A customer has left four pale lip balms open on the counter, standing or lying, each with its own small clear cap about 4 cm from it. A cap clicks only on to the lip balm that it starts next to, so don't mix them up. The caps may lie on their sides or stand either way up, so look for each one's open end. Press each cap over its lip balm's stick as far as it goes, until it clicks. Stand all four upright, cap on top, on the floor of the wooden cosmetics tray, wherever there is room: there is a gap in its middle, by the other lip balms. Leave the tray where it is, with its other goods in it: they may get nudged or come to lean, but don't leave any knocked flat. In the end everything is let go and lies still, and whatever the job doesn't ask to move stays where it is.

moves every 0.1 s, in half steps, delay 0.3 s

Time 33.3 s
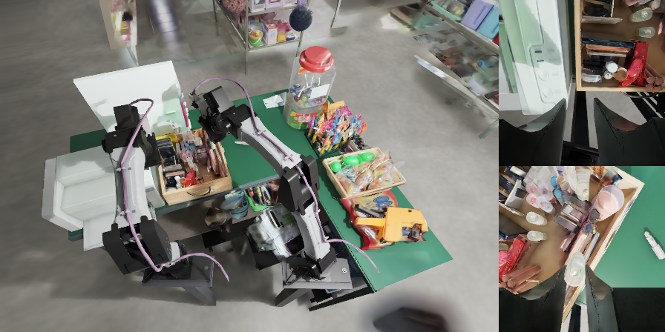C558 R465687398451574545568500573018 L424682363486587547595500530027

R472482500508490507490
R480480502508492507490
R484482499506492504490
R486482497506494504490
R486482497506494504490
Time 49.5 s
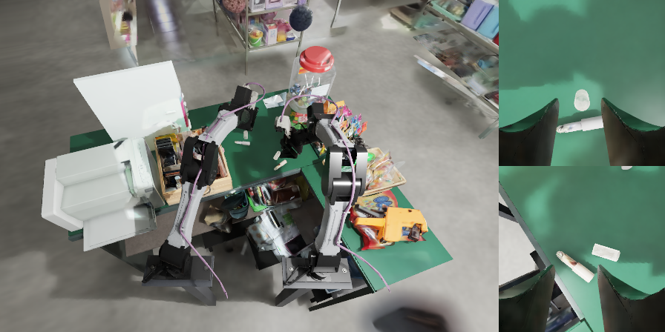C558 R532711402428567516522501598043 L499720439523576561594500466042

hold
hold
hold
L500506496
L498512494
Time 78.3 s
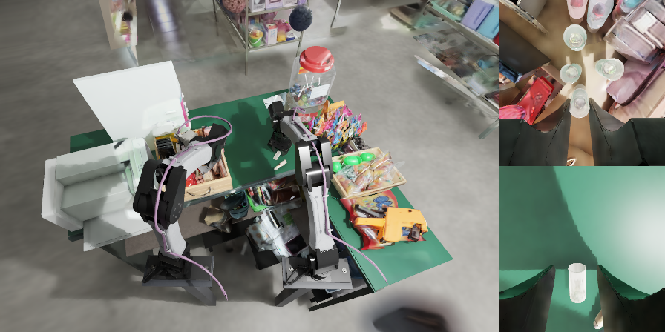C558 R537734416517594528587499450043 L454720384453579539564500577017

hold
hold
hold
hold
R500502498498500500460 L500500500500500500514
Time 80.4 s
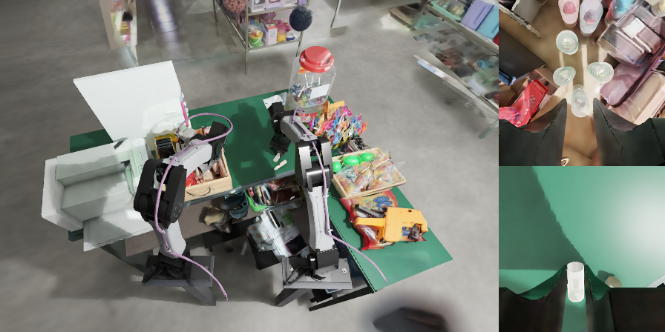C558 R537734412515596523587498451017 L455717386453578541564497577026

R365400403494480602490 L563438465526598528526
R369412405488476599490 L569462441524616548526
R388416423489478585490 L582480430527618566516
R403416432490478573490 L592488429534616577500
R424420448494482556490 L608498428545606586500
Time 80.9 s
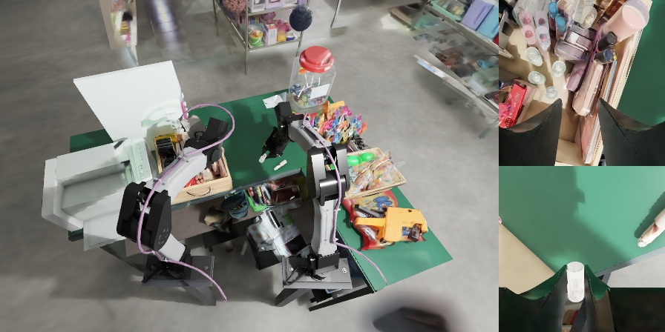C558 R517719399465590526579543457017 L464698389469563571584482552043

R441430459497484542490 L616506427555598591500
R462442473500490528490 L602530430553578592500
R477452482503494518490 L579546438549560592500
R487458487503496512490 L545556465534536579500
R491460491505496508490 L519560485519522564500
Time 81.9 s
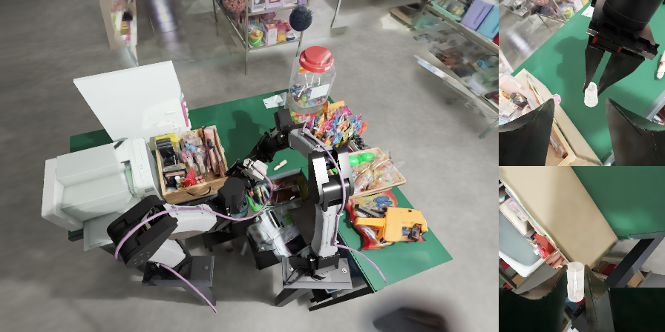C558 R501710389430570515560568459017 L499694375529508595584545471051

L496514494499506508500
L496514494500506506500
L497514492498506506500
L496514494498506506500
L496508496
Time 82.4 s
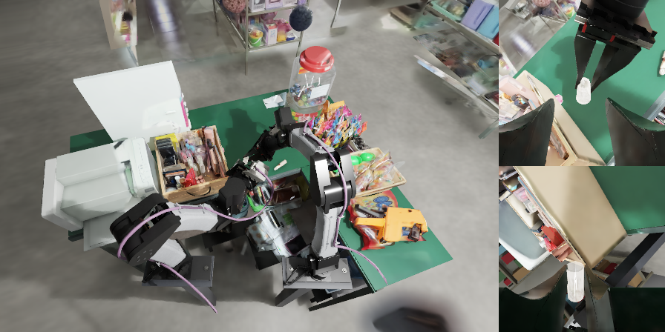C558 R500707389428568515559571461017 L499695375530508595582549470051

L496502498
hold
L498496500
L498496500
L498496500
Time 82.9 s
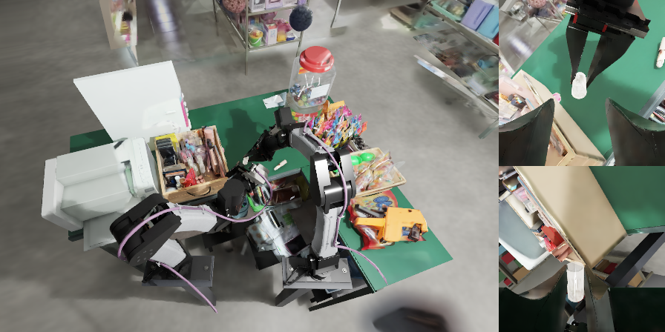C558 R500707389428568515559571461017 L499697375532510594580551467051

hold
hold
hold
hold
hold
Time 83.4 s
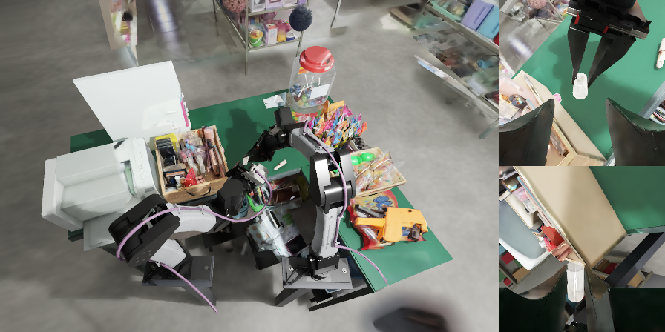C558 R500707389428568515559571461017 L499697375532510594580550467051

L500506506
L501510512
L502518526498498502500
L507528535
L513522539
L519508538
L522494532502504496500
L522492526502504496500
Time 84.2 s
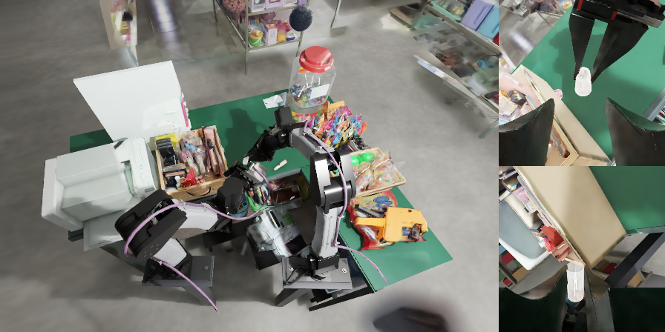C558 R500707389428568515559571461017 L497701378530512595580551468051

L521488520502504496500
L519490516
L517488513
L517488513
L517488513
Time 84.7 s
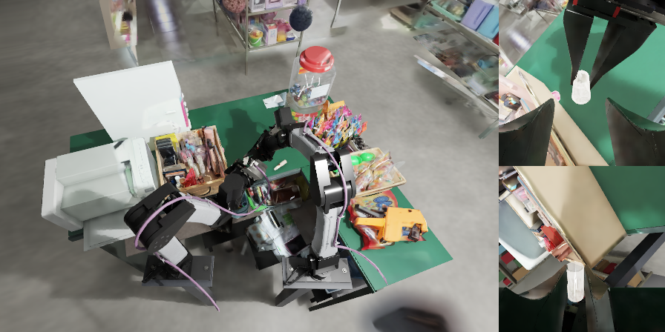C558 R500707389428568515559571461017 L497703381530513594580551467051

L517488513
L511492509
L508496505
L504496502
L502496502
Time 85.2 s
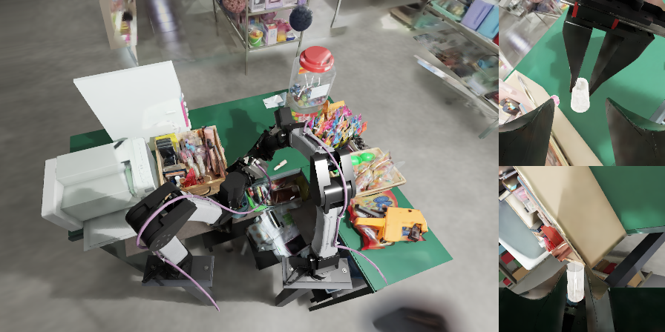C558 R500707389428568515559571461017 L499702382531512594580551467051

hold
hold
hold
L500500500500500500478
L500500500500500500478
L500500500500500500460
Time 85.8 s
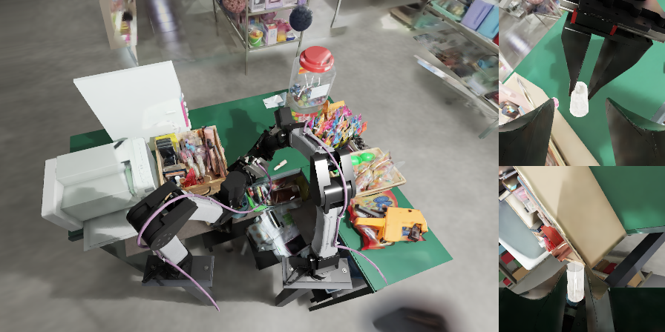C558 R500707389428568515559571461017 L500702383531512594580551467051

L500500500500500500469
L500500500500500500483
L500498500500500500484
L500500500500500500484
hold
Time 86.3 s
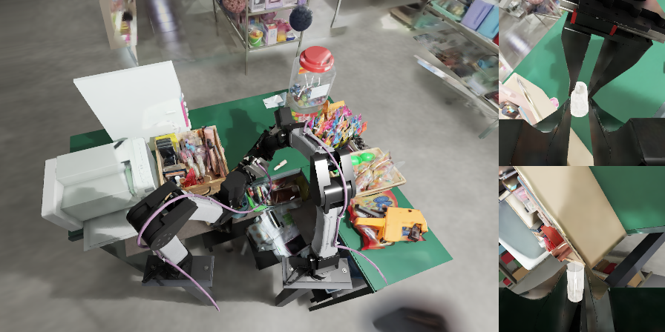C558 R500707389428568515559571461017 L500702383532512594580550467017

hold
hold
hold
R500500500500500500517
R500500500500500500517
R500500500500500500514
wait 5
R507498509
R515496517
R535494539500502494500
R554494554501506490500
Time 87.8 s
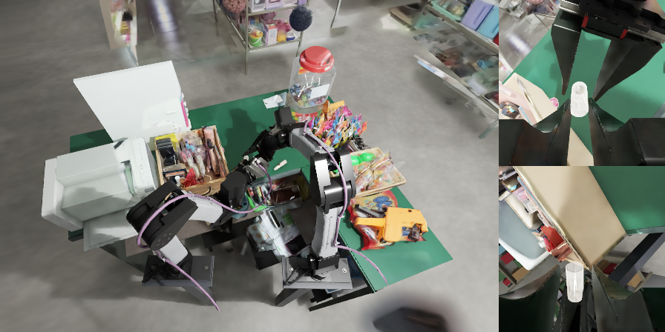C558 R500707389428568515559571461032 L500702383532512594580550467017

R581504565501524460511 L498500504492504497490
R599516562499542432511 L495502508483510493490
R619538541503552408507 L493498509458520479490
R638560529506560394500 L499482512439530459490
R645578515508562392500 L511464509427530438490
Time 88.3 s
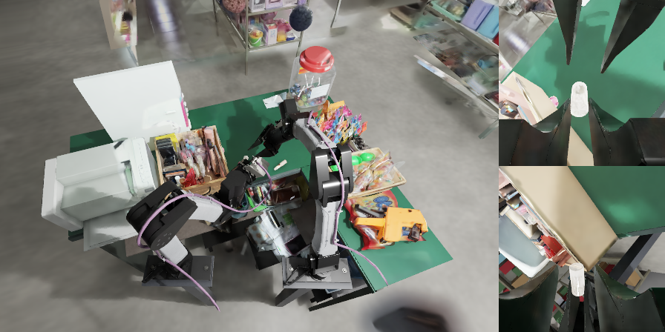C558 R508705395437577515565562455039 L499704383532516593579551465017

R640576511512560393500 L528462502419528427490
R625564512514552405500 L537470491427524430490
R613550519517544417500 L537476489435520435490
R589546515513534437500 L533494483450516450490
R570548505506528450500 L525500482461512463490
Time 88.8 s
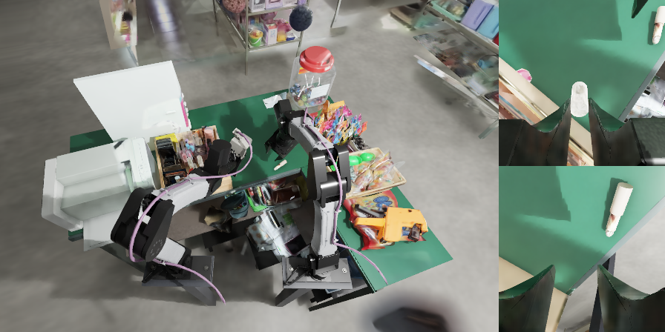C558 R529717399499596527574519435043 L492705387545550574582511443017

R546534498503518468500 L524498482476508476490
R531520494504512480500 L517496487485506485490
R521512494503510488500 L511498489491504491490
R515512491501508492500 L507502492494502496490
R513512489500506494500 L504502494
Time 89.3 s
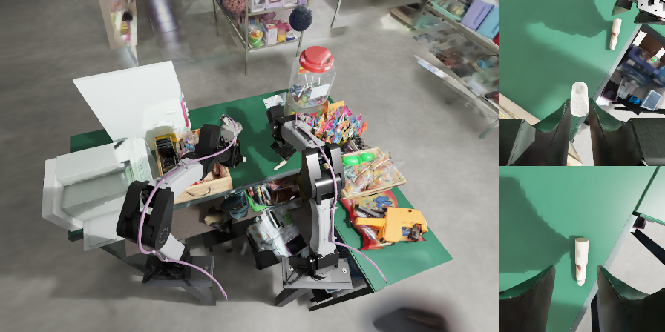C558 R541722402533589531567501426043 L495703386562554558577475441017

R511512489500506494500 L504502494
R509508491500504496500 L502504496
R504502496 L502502496
hold
R500496500
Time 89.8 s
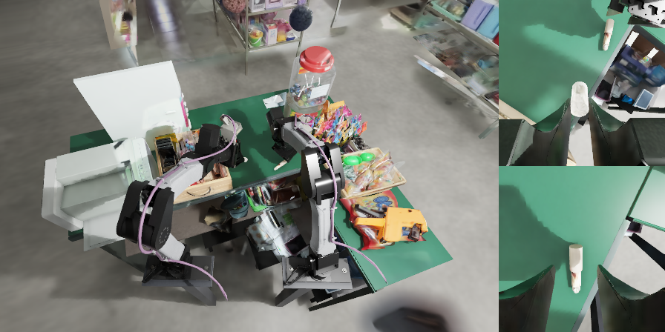C558 R543723401537588530565499424043 L496703386563553556576472441017

R500494500
R500494500
R500494500
R498494500
R498492502
R498492502
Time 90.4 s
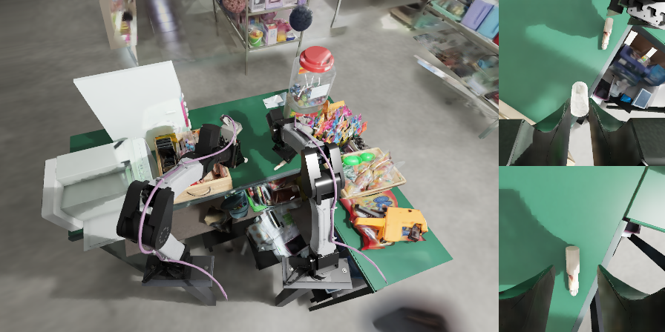C558 R543724401538588530564498423043 L496703385564554556576471441017

R498494502
R496500502
R494508502
R494526502
R494542498
R496548496
R498552494494500498500
R500546496492500497500
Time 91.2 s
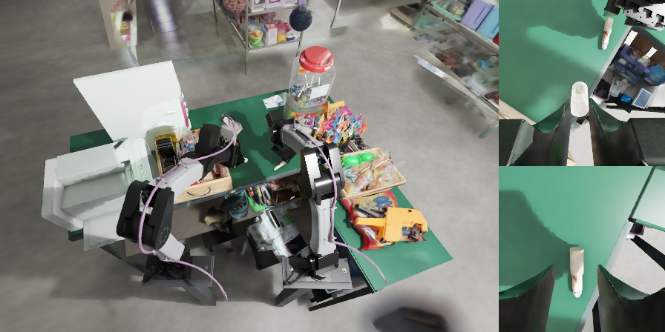C558 R542725402537587532565501424043 L496703385564554556576471441017

R502546494492500497500
R505546492490500497500
R505542490490500497500
R505540490490500497500
R505538490490500497500
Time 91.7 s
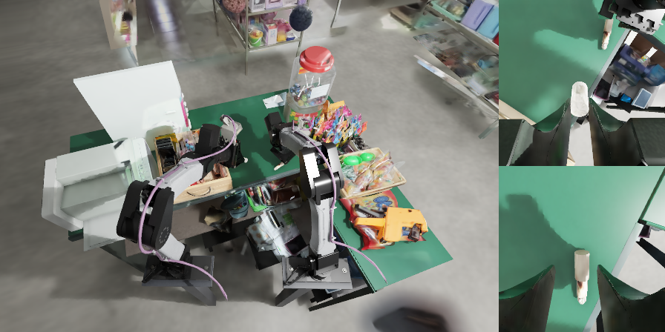C558 R541728403536587535565503424043 L496703385564554556576471441017

R505538490490500497500
R505538490490500497500
R505530492492500497500
R502516494
R502504500
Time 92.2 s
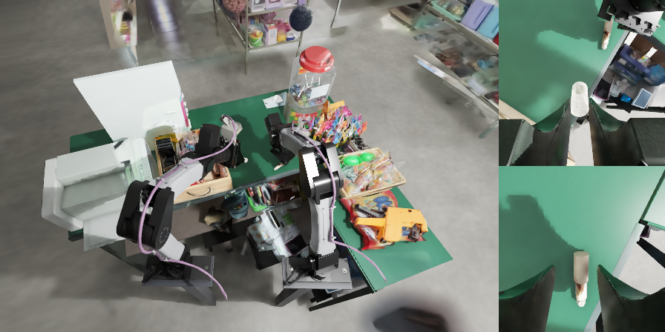C558 R542730402537587533565502424043 L496703385564554556576471441017

hold
hold
R500500500500500500460
R500500500500500500460
R500500500500500500478
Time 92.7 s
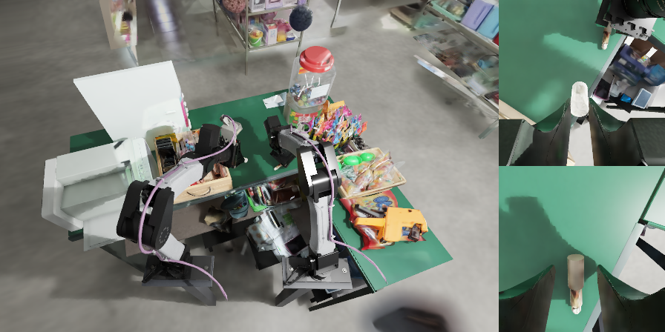C558 R542733401537587531565499424043 L496703385564554556576471441017

R500500500500500500484
R500500500500500500484
R500500500500500500484
hold
hold
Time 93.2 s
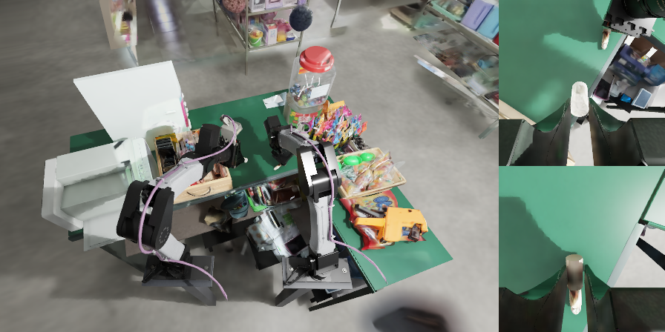C558 R542733401537587531565499424017 L496703385564554556576471441017

R500488500
R500478500
R494458500500502506490
R486436501501504514490
R446420500504516550490
R408406497505528587490
R378412492501540610490
R364422491494546622490
R365456483487542617490
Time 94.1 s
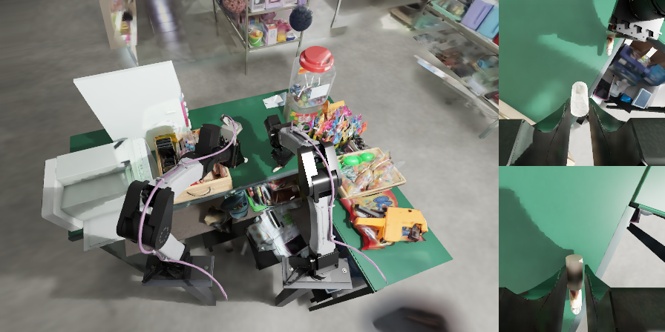C558 R539731397530592523563499422017 L496703385564554556576471441017

R374484468477534609490
R404486466475526584490
R428474474479518565490
R451466486487512543490
R469466490492508527490
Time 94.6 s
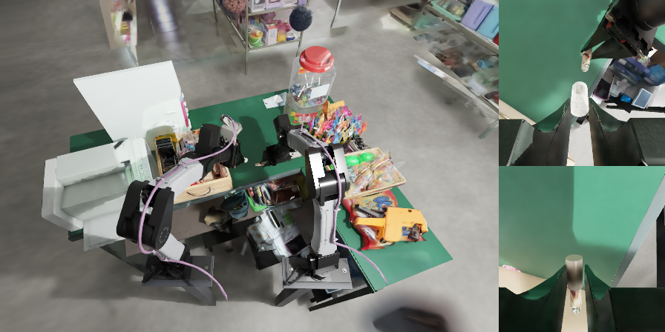C558 R518729394475595518533526409017 L496703385564554556576471441017

R482470495497506518490
R488472497499504512490
R492474499501502510490
R492472499501500508490
R494472500501500508490
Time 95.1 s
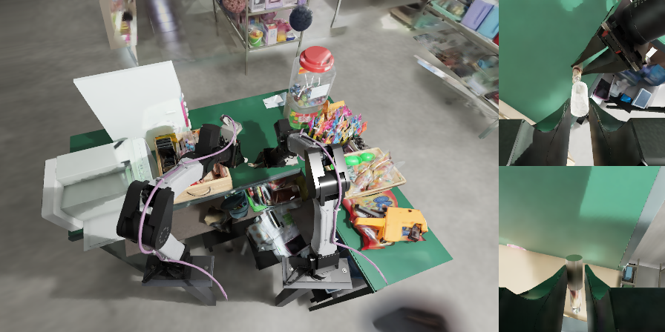C558 R511729392458590513522524405017 L496703385564554556576471441017

R494474500501500508490
R494474502502500506490
R496476502
R500478504
R500482506
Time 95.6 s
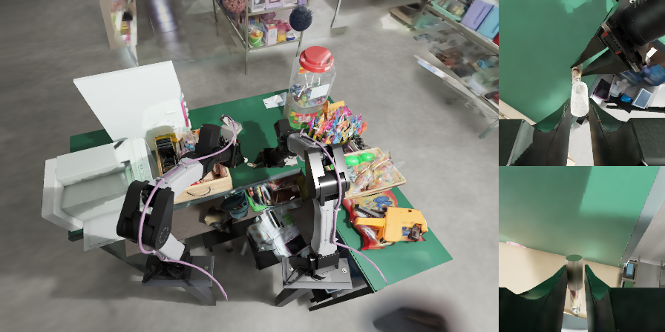C558 R510728391456589512521524405017 L496703385564554556576471441017

R502488506
R502496504
R502498504
R500498506
R500498506
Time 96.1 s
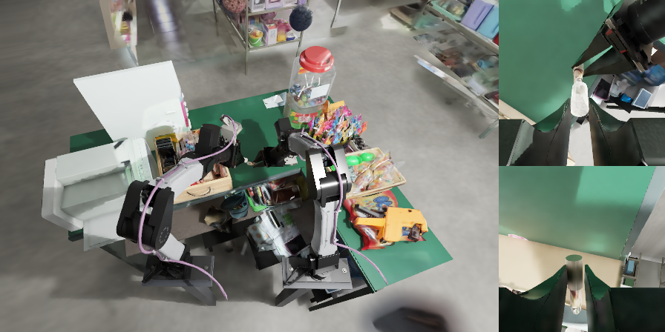C558 R510726391454588513520524405017 L496703385564554556576471441017

R500498504
R500498504
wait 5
R500498500
R500494498
R498490498
R498488498
R498488500
R498490500
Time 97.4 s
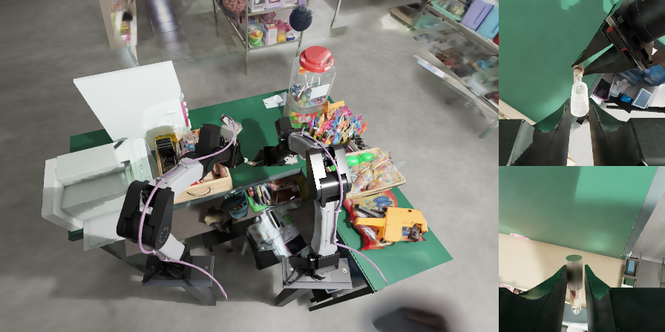C558 R510725391454588513520524405017 L496703385564554556576471441017

R498492500
R498494500
R498496500
hold
hold
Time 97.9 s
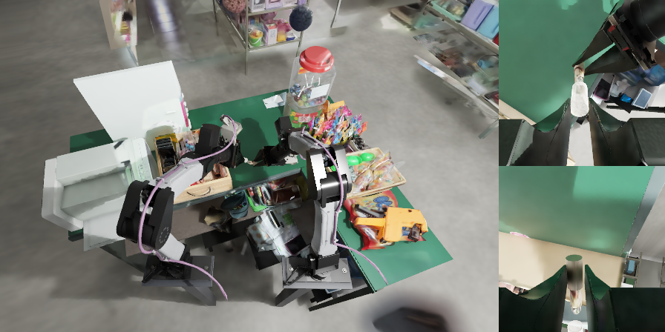C558 R510724391454588513520524405017 L496703385564554556576471441017

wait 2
R498496498
R496492498
R492488495
R490486495
R487486493
R483484493
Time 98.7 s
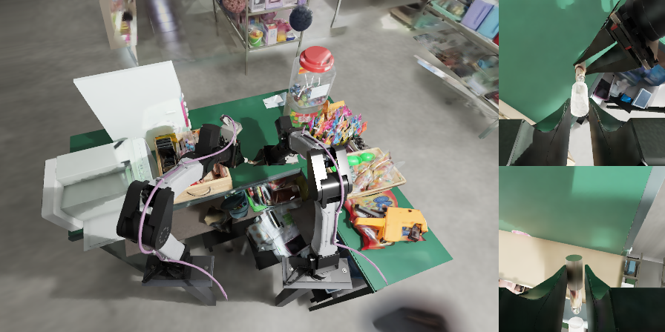C558 R510723391455588514520525405017 L496703385564554556576471441017

R483486491
R481482490
R481480490
R481480492
R486488495
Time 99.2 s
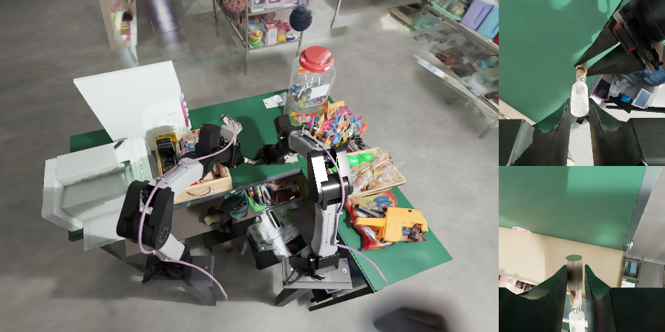C558 R509721390456589514519524405017 L496703385564554556576471441017

R490492497
R492494497
R492494497
R492494497
R492494497
